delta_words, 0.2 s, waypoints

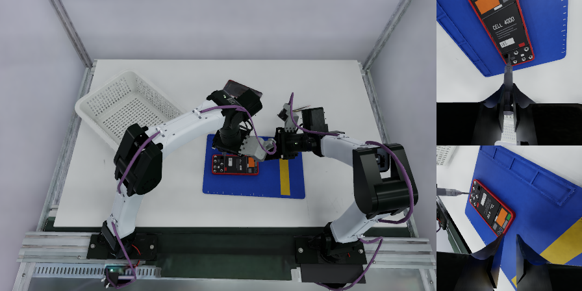R 164 899 452, -70 65 29, 71 60 37, 23. L 13 836 445, 14 99 0, -40 5 -91, 14. Camera 946, -1 88 48, 100 1 0

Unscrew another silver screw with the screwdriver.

R left 27 up 20 near 18 tipnear 3 tipleft 10 open 1 L left 5 down 5 near 7 tipnear 2 cw 1 tipleft 1 close 14
